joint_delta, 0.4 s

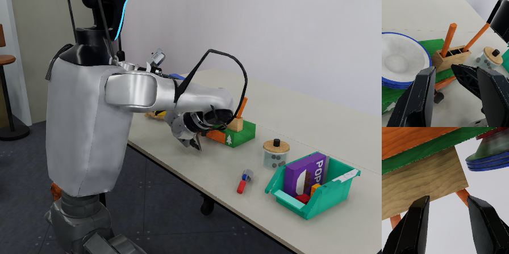R joints -84 -33 112 -12 -91 58 68, 350 -17 86, 95 16 -25, -6 92 38, 30. L joints -27 38 16 -26 -81 63 5, 314 87 160, 69 -69 -22, -54 -69 47, 33. Camera -430 -789 526, 61 68 -40, 75 -67 0

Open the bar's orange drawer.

R684372259387891471008501 L500500500500500500500499
